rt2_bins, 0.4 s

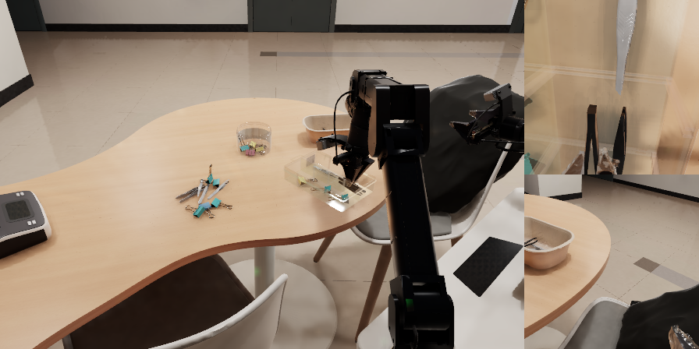R 248 -315 132, 99 -9 -13, -8 -99 6, 88. L 352 1 25, -1 14 -99, 1 -99 -14, 9. Camera -119 709 565, 63 -56 -53, -66 -75 0

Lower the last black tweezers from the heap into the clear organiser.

0 128 128 128 128 128 128 0 128 128 139 127 127 128 187
